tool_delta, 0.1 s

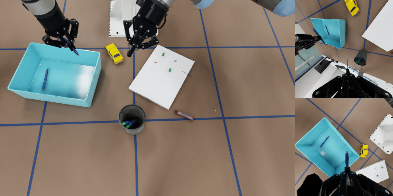R -255 575 461, 15 99 -3, 76 -10 64, 9. L -33 503 385, -48 65 -58, 86 49 -16, 0. Camera 802, 4 91 41, 100 -5 0

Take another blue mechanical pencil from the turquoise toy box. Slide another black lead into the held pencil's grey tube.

R498501501500500498491 L500500500500500500499
